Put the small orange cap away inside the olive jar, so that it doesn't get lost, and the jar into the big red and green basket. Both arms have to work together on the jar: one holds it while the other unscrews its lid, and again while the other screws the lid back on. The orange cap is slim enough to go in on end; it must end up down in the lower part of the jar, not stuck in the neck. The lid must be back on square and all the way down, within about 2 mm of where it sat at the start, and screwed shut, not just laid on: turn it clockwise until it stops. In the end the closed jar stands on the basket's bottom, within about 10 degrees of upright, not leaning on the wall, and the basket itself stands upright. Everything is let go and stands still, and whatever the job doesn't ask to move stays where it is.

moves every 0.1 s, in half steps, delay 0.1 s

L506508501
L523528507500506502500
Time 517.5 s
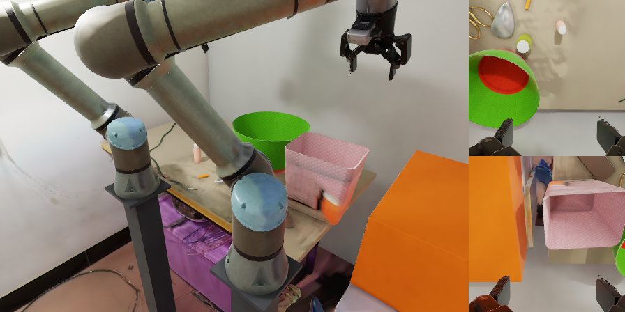C529 R586547428530589535425499566088 L467548533531589534426500567088

L546560514499512504500
L566596518496520507500
L576626518496526507500
L579650514496530509500
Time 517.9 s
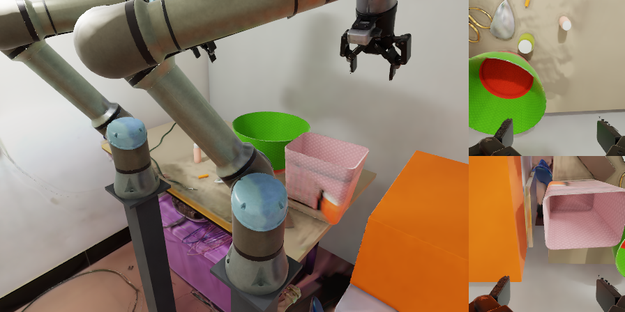C529 R586547428530589535425499566088 L475560535531590531431499573088

L574670509496534507500
L561682501494534507500
L545688491494536507500
L527682479494536507500
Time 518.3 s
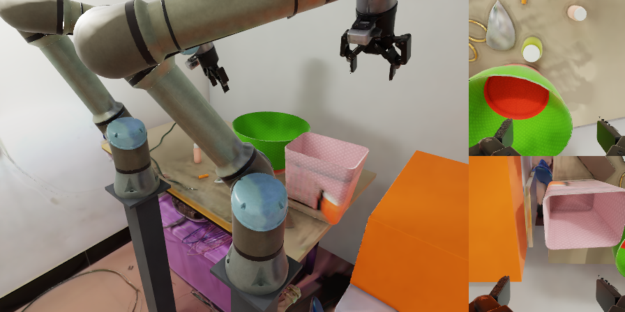C529 R586547428530589535425499566088 L488590537532592522448498585088

L510672471495536505500
L495654464495532503500
L485634462497528504500
L481606463497524504500
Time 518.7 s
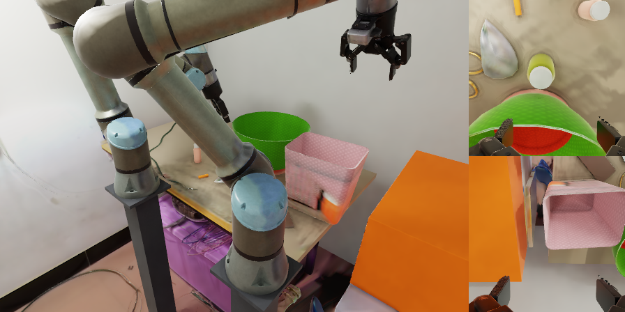C529 R586547428530589535425499566088 L490620532533593512467499595088

L484578470498520502500
L488546481498512502500
L494522491
L498506498
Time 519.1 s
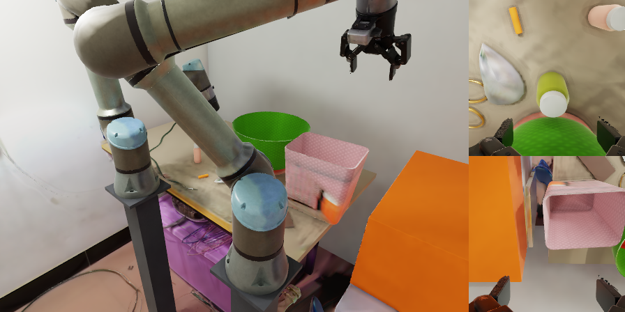C529 R586547428530589535425499566088 L487633527533594508478500598088

hold
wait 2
L505512503
L520540510
L538576516
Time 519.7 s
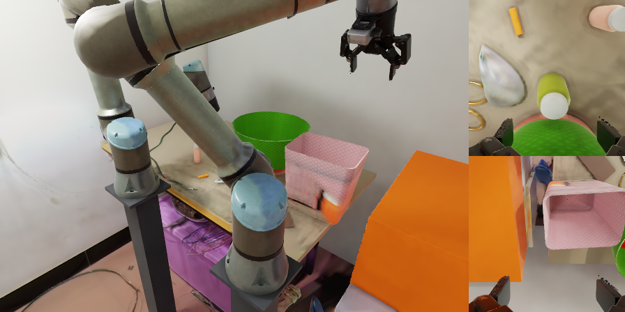C529 R586547428530589535425499566088 L488635527533594507478500598088

L543602517
L538602512
L523576507
L512538502
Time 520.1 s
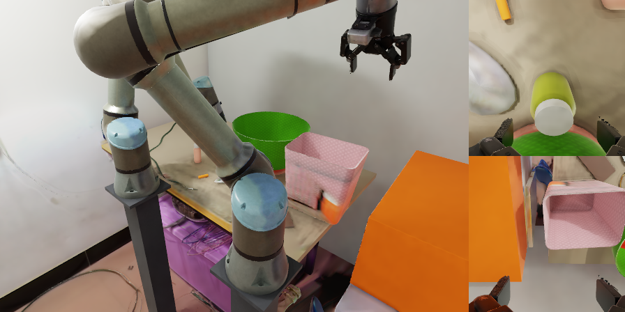C529 R586547428530589535425499566088 L494651529533594507478500598088

L504510501
hold
hold
hold
L502500500500500498460
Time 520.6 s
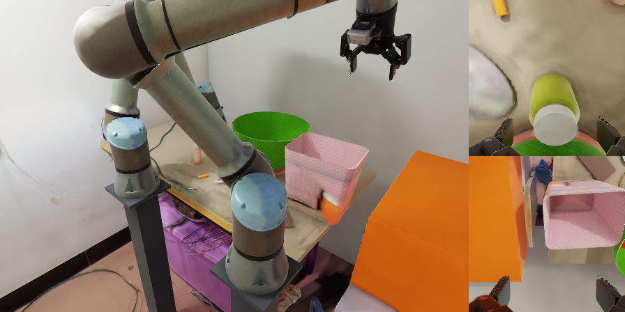C529 R586547428530589535425499566088 L495654530533594507478500598088

L502500500500500498460
L500500500500500500460
L498500500500500502460
L498498500500500500460
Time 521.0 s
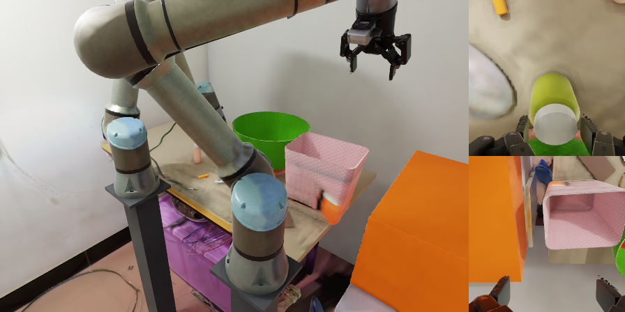C529 R586547428530589535425499566088 L495654530533594507478500598053

L502498500500500498460
L500500500500500498460
L500502500500500500460
L500500500500500500460
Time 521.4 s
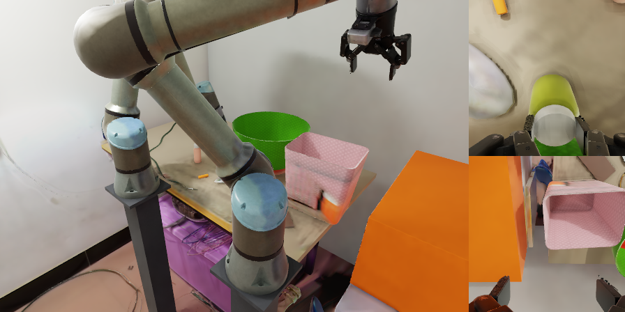C529 R586547428530589535425499566088 L495654530534594508478500598046

L500500500
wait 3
L496464499
L490430498
L480398496498500508490
L475396495497500516490
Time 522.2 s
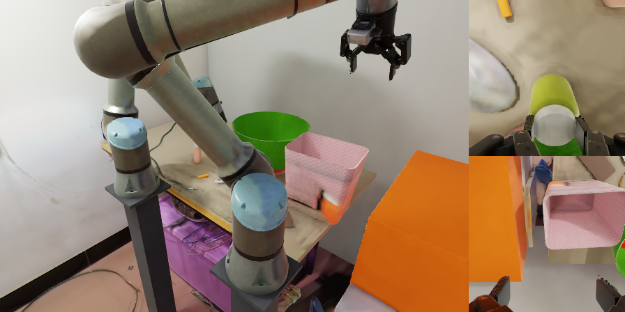C529 R586547428530589535425499566088 L494647529533594507478500598046

L472384496495500523490
L473376494495500525490
L473368494494500527490
L471370494494500529490
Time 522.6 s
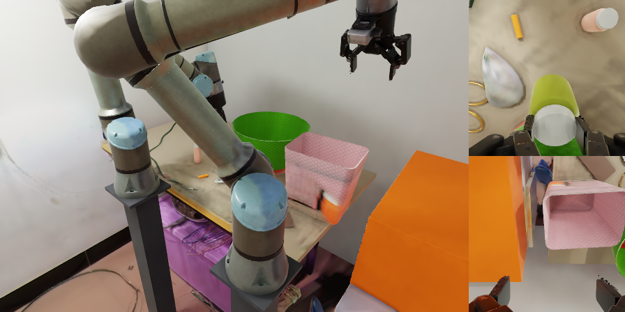C529 R586547428530589535425499566088 L489626528519598504478500598046

L473380494494500529490
L475392495494500529490
L486436497496500518490
L494472499498500508490
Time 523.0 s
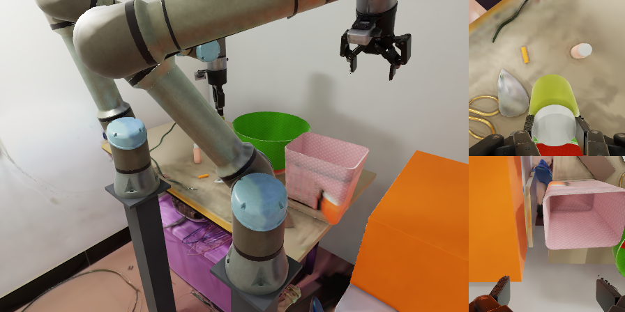C529 R586547428530589535425499566088 L484605527501600500478500598046

hold
hold
L562472505504500489490
L701408505512498462490
L689412505512498464490
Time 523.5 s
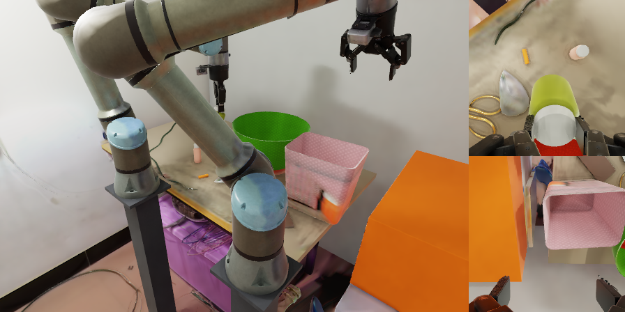C529 R586547428530589535425499566088 L490601528504600502478499598046

L745380482510498451490
L694398471506500460490
L669410474505500466490
L543478491500500492490
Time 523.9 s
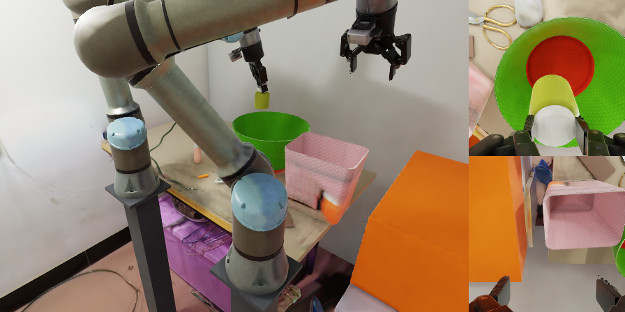C529 R586547428530589535425499566088 L531580525532594508477499597046

hold
hold
hold
hold
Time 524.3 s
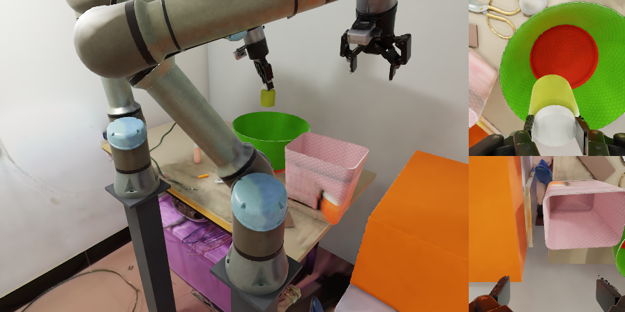C529 R586547429530589535425499566088 L534579524533594508477500597046

R497504505502500502500
R489514522506498509500
R474530548514496521500
R458544575524492534500
R439552596529492545500
R424554611535492556500
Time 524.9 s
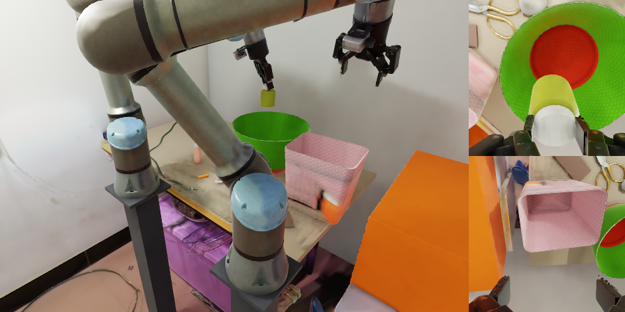C529 R581552438516588545425482563088 L534579524533594508477500597046

R407550622537494567500
R394542627537498577500
R383530629535502585500
R382516625531506594500
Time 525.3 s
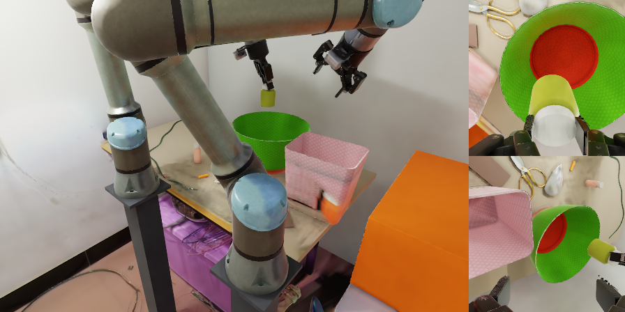C529 R564561460480574564440439552088 L534579524533594508477500597046

R390504618528510600500
R401496614521514605500
R416492607514518607500
R434496601506522608500
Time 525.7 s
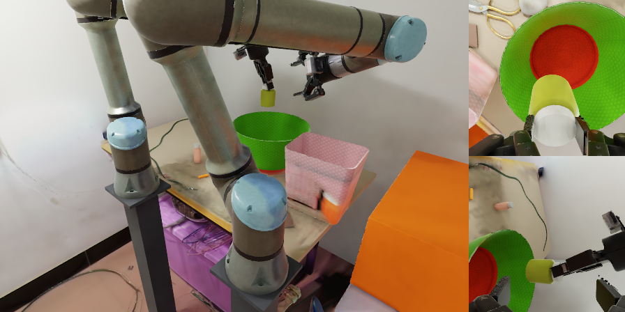C529 R544562481448538577493409541088 L534579524533594508477500597046

R454504593498524606500
R470520586491526602500
R483536580485528599500
R494556570479528592500
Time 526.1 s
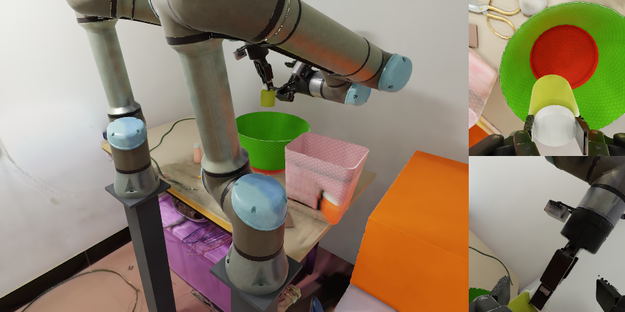C529 R536563498447503585557427538088 L534579524533594508477500597046

R499570563475528583500
R502582551473526572500
R500586541472526564500
R500586529474522554500
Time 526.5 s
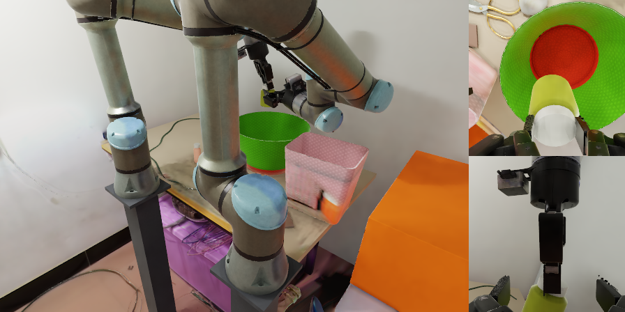C529 R536575509465494593590470532088 L534579524533594508477500597046

R498574520477518542500
R498560512482512529500
R497538505488508518500
R500518502496504507500
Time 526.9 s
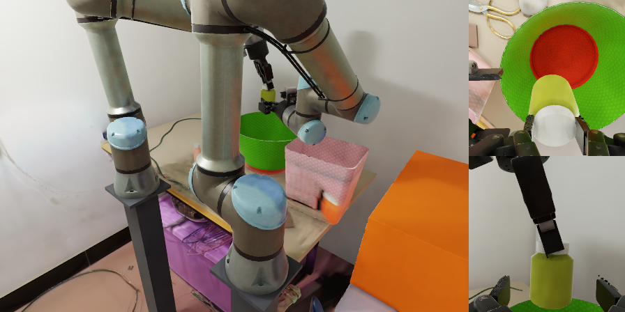C529 R536588512476499597597498524088 L534579524533594508477500597046

R500504500
hold
hold
hold
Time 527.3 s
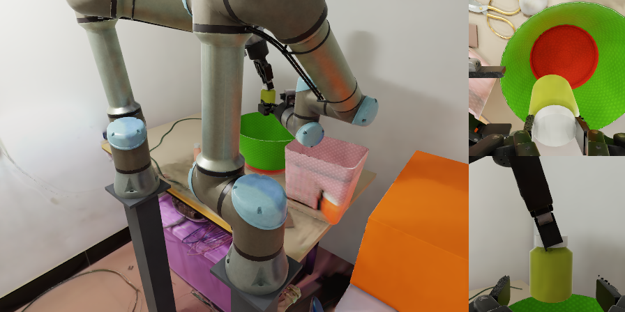C529 R536589512477500597597500523088 L534579524533594508477500597046

R495502534
R480506594
R471510621
R477508581
R491504525
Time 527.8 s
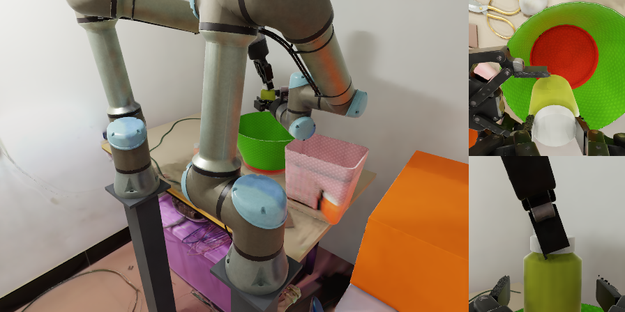C529 R532590526477500597597500523088 L534579524533594508477500597046

hold
hold
hold
R500500500500500500460
R500500500500500500460
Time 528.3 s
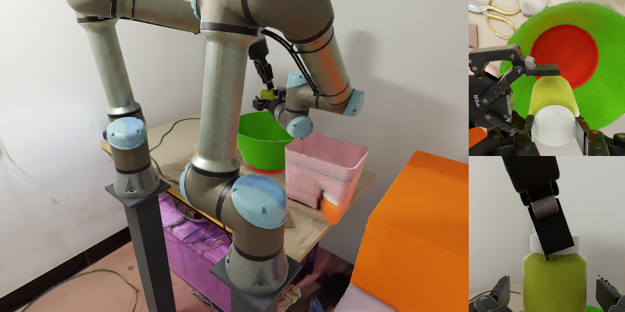C529 R532590528477500597597500523087 L534579524533594508477500597046

R500500500500500500460
R500500500500500500460
R500500500500500500460
R500500500500500500460
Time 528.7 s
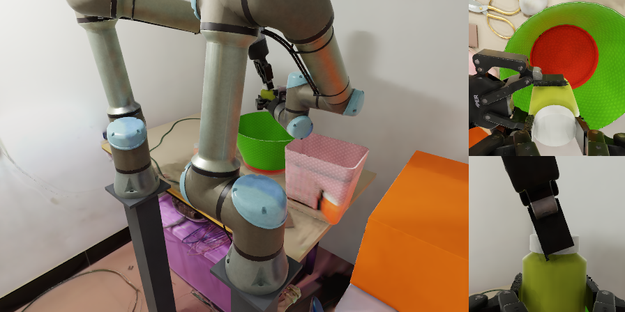C529 R532590528477500597597500523061 L534579524533594508477500597046

R500500500500500500460
hold
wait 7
L500500500500500500514
L500500500500500500513
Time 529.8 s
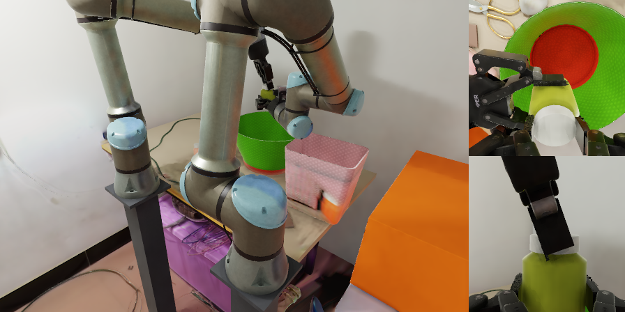C529 R532590528477500597597500523061 L534579524533594508477500597046

L500500500500500500513
L500500500500500500510
hold
hold
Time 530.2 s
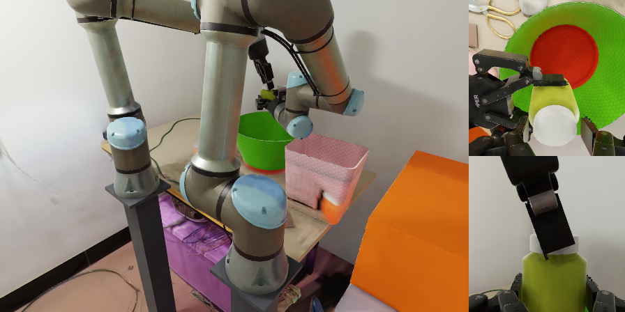C529 R532590528477500597597500523061 L534579524533594508477500597059

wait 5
L500498500497500514500
L498498500494500527500
L498498500492500539500
L496500497489500541500
L498498498490500537500
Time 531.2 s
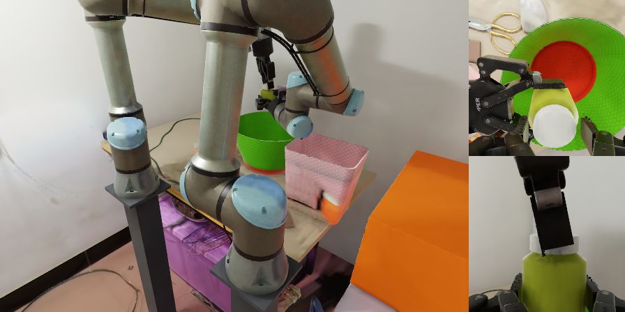C529 R532590528477500597597500523061 L533579524517598504477500597059

L500500500492500531500
L500500500496500518500
L500500500498500508500
hold
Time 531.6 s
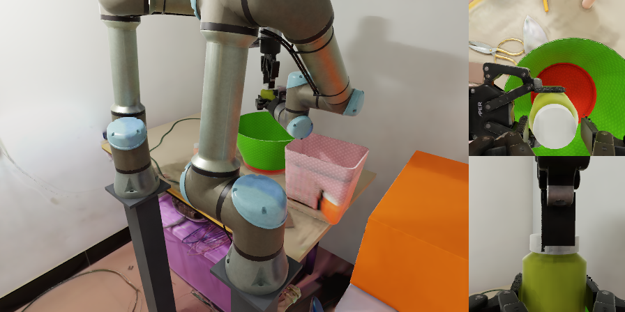C529 R532590528477500597597500523061 L533579524500600500477500597059

hold
hold
L500500500500500500460
L500500500500500500460
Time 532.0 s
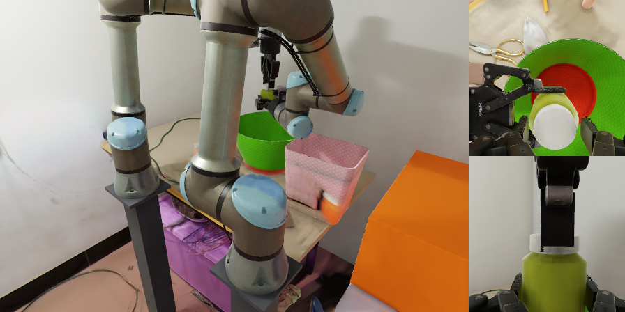C529 R532590528477500597597500523061 L533579524500600500477500597058

L500500500500500500460
L500500500500500500460
L500500500500500500460
L500500500500500500460
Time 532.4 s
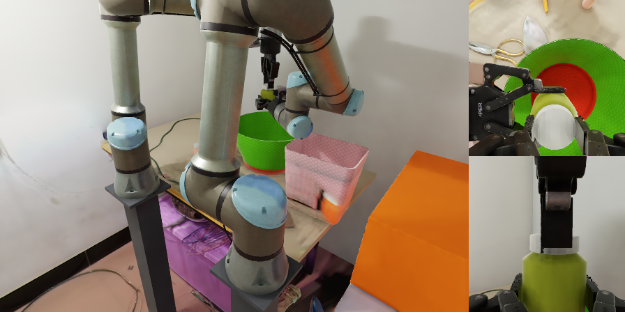C529 R532590528477500597597500523061 L533579524500600500477500597045

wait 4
L500500500500456500490
L500500500500414500490
L500500500500380500490
L500500500500382500490
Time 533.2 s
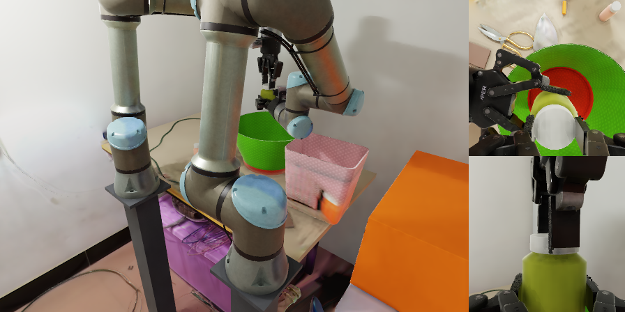C529 R532590528477500597597500523061 L533579524500600500447500585045

L500500500500382500490
L500500500500382500490
L500500500502382500490
L500498500502382500490
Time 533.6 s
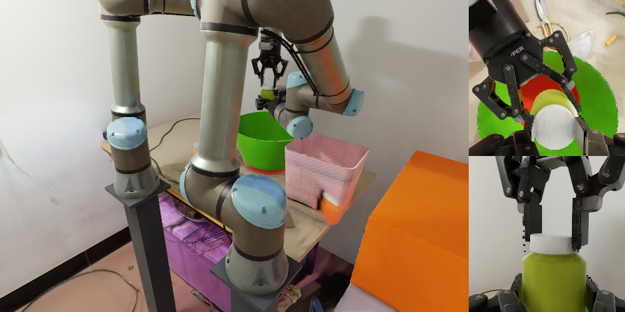C529 R532590528477500597597500523061 L533579524500600500403500526045

L500496500500424500490
L500494500500466500490
L500488500
L500484500
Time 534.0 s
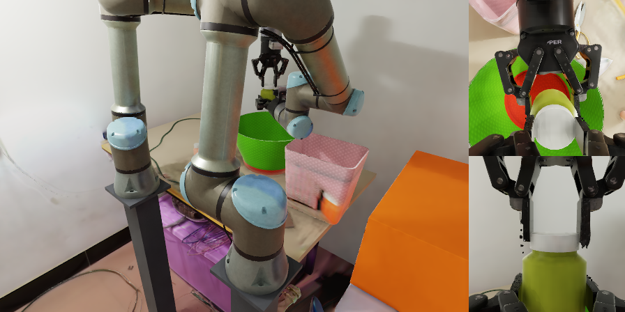C529 R532590528477500597597500523061 L533578524500600500401500483045

L500476500
L500470500
L487454514500510500490
L472442527500518500490
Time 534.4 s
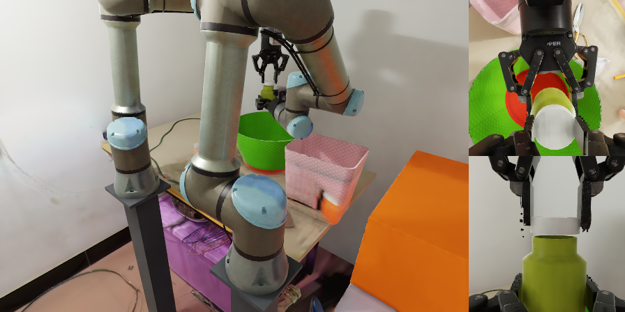C529 R532590528477500597597500523061 L533574524499600500401499484045

L456436544500524498490
L451442547500522498490
L467466532500514500490
L485484513
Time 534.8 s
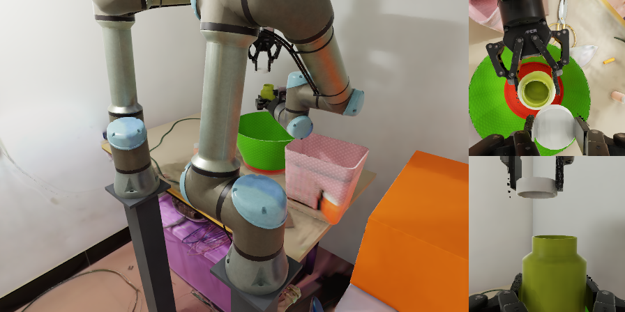C529 R532590528477500597597500523061 L526564531500600500400500497045

hold
hold
hold
L497516516
L487558554
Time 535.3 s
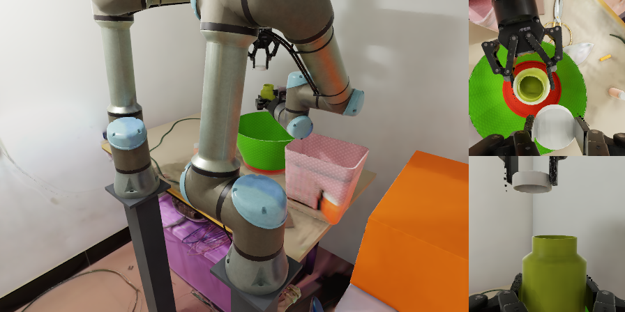C529 R532590528477500597597500523061 L525563532500600500400500498045

L463618609
L427674652
L387708670
L414642611
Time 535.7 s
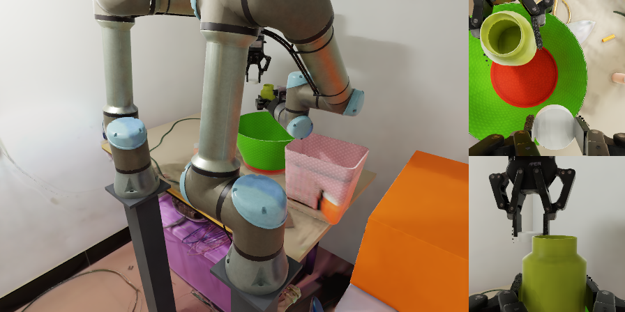C529 R532590528477500597597500523061 L517585552500600500400500498045

L393644602
L368654595
L377638583
L384614556
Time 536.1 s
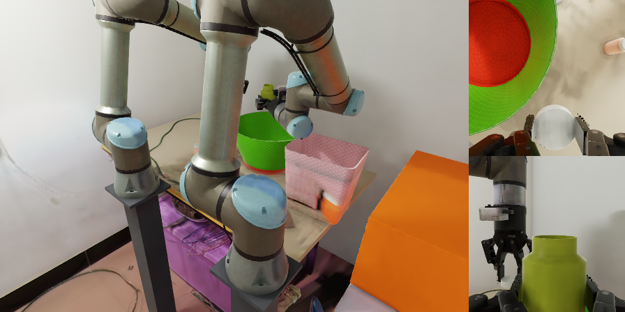C529 R532590528477500597597500523061 L495613572499600500400500498045

L397596542
L390598538
L450544514
L487512501
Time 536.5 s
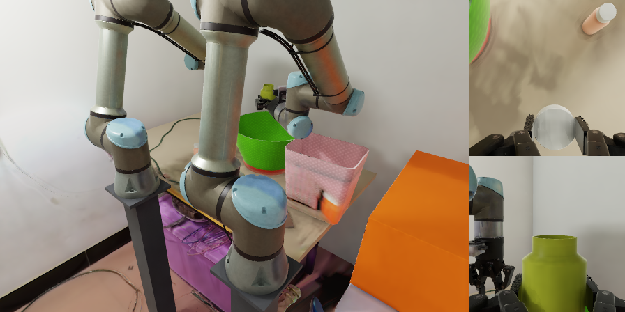C529 R532590528477500597597500523061 L478629580500600500400500498045

hold
hold
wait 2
L502524502
L507586508
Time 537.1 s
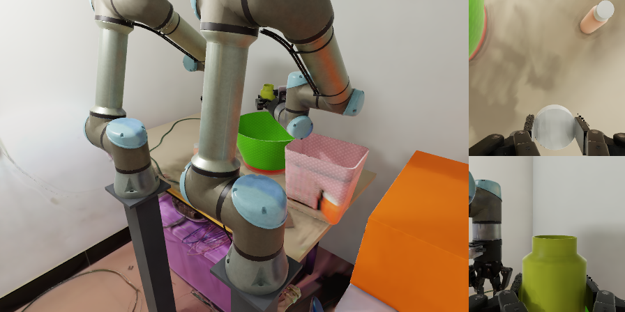C529 R532590528477500597597500523061 L477631580500600500400500498045

L508658510
L504702503
L493694492
L490640488
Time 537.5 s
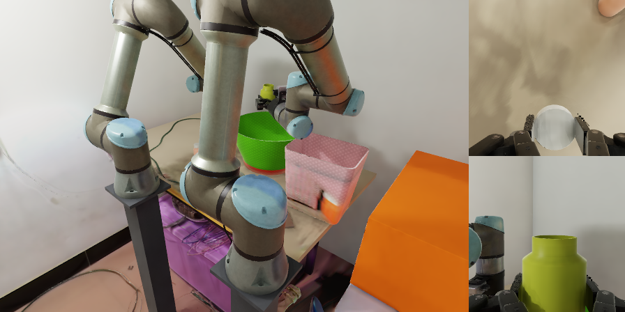C529 R532590528477500597597500523061 L478657581500600500400500498045

L493566492
L498516498
hold
hold
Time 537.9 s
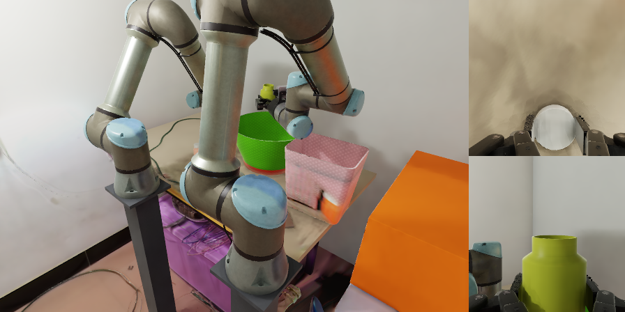C529 R532590528477500597597500523061 L477670580500600500400500498045

hold
L500500500
L500502500
hold
L500504500
L500506500
L500506500
L500506500
L500500500
hold
L498498500
L500496500
L500496502
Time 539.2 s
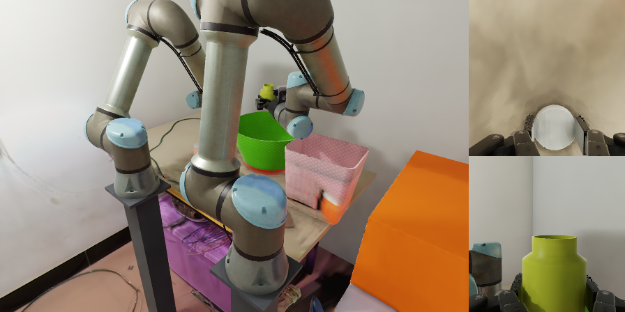C529 R532590528477500597597500523061 L477671580500600500400500498046

L502496502
L502496502
hold
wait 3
L500500502500500500523
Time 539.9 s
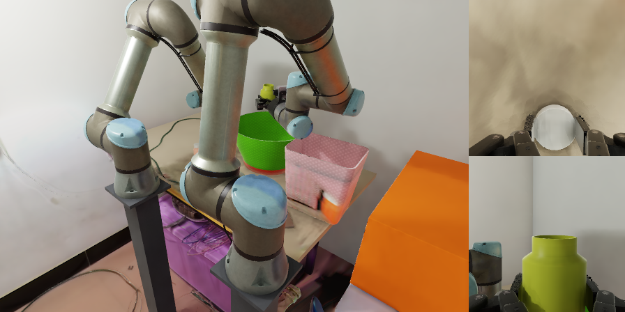C529 R532590528477500597597500523061 L477670580499600500400499498045

L500500502500500500523
L500500502500500500523
L500500500500500500519
L500500500500500500506
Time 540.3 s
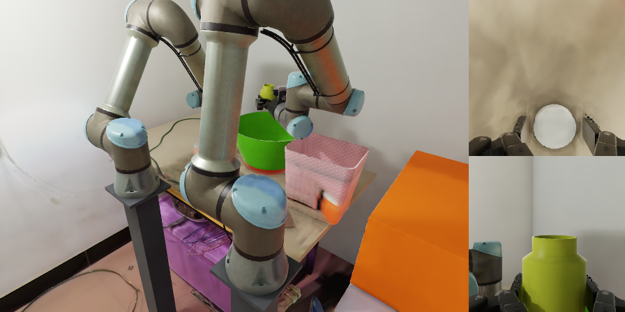C529 R532590528477500597597500523061 L477670580500600500400500498065

hold
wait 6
L500470500
L500440500
L500414500500510500494
